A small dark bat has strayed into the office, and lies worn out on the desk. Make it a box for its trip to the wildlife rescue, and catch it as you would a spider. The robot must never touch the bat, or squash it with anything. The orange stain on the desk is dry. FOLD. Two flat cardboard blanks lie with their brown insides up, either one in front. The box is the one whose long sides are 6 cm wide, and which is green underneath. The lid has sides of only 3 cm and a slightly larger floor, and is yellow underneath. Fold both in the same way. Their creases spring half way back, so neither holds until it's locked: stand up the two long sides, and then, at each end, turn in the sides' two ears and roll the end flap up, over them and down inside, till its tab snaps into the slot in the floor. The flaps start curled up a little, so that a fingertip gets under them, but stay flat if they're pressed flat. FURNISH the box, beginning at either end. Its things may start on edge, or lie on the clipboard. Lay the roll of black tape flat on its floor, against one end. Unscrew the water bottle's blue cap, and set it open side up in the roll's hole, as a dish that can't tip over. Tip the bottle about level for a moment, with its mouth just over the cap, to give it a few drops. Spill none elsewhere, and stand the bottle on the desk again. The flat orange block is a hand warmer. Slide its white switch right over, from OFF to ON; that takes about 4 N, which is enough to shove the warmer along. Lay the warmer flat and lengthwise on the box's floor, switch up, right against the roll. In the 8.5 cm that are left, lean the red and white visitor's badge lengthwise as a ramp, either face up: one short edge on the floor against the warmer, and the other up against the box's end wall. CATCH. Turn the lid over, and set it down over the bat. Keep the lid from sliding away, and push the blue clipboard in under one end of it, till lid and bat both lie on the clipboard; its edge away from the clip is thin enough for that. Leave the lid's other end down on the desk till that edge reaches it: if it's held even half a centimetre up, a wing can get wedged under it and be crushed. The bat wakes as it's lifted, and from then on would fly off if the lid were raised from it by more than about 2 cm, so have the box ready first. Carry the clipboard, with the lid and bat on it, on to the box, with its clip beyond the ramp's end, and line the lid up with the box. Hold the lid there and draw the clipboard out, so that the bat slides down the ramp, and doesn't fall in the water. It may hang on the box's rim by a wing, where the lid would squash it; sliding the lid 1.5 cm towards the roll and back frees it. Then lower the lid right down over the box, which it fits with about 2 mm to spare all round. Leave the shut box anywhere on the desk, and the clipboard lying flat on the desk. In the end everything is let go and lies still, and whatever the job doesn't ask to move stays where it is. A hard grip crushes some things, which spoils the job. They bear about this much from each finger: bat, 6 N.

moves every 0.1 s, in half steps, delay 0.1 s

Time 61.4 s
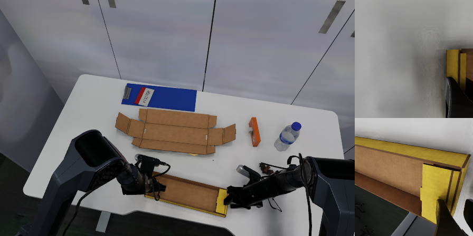C559 R543731303446583489583551477025 L475736324508596528597499474008

R493510505490500449500
R495510507490500449495
R496510509492500449495
R501512508493502454490
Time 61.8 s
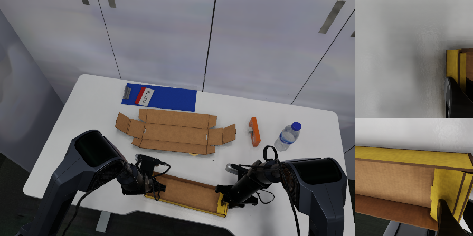C559 R541733303471594482594524475022 L475736324508596528597499474008

R505516507495502462492
R505518507496502470495
R501512508499502482500
R501508506500500490500
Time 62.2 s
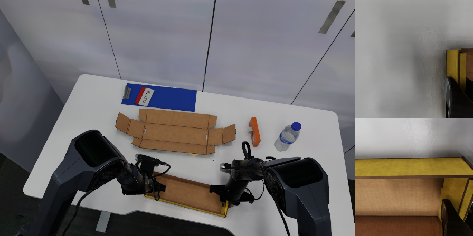C559 R541734303491597478596503474014 L475736324508596528597499474008

R501508504
R499508504
R499508504
R499506506
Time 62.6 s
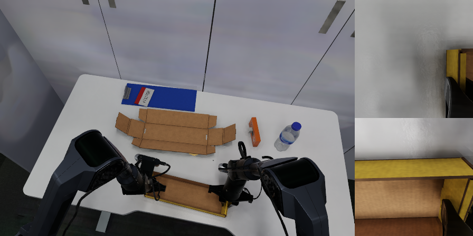C559 R541735303493597477597501474014 L475736324508596528597499474008

R501506504
R500506502
R500504502
hold
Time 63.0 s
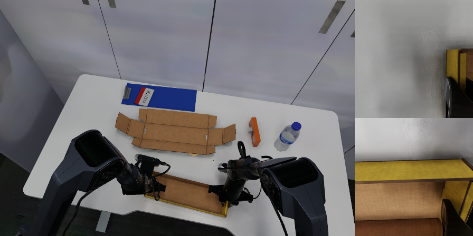C559 R541735303494597477597500474014 L475736324508596528597499474008

hold
hold
hold
hold
R498500500500500500486
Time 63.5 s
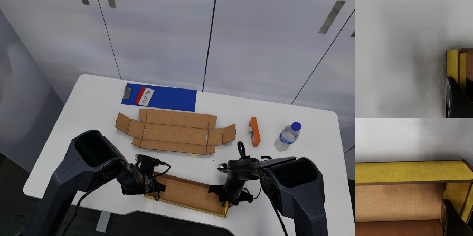C559 R541735303494597477597500474014 L475736324508596528597499474008

R498498502500500500486
R498498500500500502492
R498498500500500502492
R498498500500500502492
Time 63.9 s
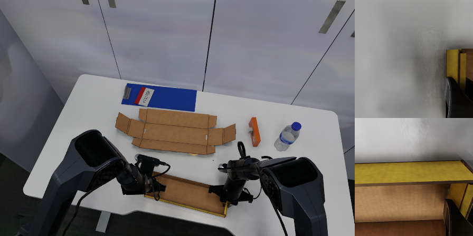C559 R541736303494597477597500474008 L475736324508596528597499474008

hold
hold
hold
hold
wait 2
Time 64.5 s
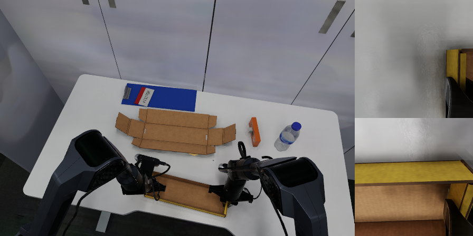C559 R541736303494597477597500474008 L475736324508596528597499474008

R498500500500500500522
R498500500500500500522
R500498500500500498516
R501498496
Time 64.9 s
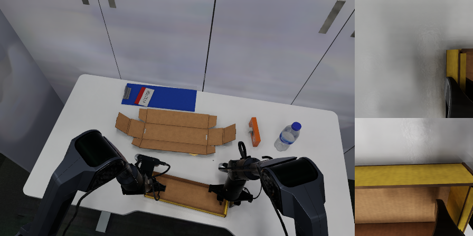C559 R541736304493597479597501474029 L475736324508596528597499474008

R501498496
R501498496
R501498496
R501468496
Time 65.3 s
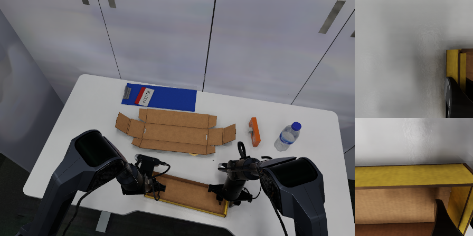C559 R541736304493598479597501474030 L475736324508596528597499474008

R501438496
R502416498
R539410489501512504500 L500462500
R573408478501526506500 L500424500
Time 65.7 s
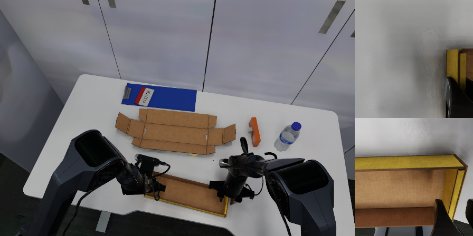C559 R541726305493598479596501474030 L474736324508596528597500474008

R601410473505538507500 L504388501499490486493
R605410476510542508500 L509372506498478470493
R596404478518540511500 L514376508498472460493
R586398482525538512500 L512384508498472458493
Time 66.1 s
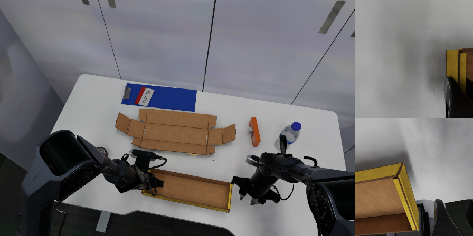C559 R556711302487598486589506455030 L474720323513596525598492480008

R557392489533526514500 L514390508498472458493
R534388496538518515500 L513392506498472456493
R504390501541506515500 L513392506497472454493
R487394505543498514500 L513390506499474453493
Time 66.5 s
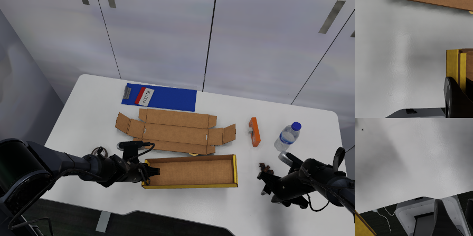C559 R566692301479597508581522445030 L475704324531591526595470495008

R475398507545490512500 L513388506499476453493
R471400508545488512500 L513386506501476451493
R471402508547486509500 L513384504501478451493
R471402510546486508500 L513382504503482451493
